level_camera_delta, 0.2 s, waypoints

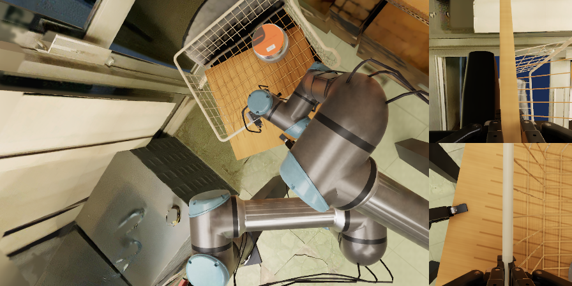R -216 1242 41, 1 100 -1, -55 1 83, 7. L -223 1433 -90, -75 0 66, 0 -100 0, 18. Camera 1442, -36 93 -8, 93 36 0

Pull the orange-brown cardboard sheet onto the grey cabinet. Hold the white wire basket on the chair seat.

R483454524501499501493 L500500500500500500482
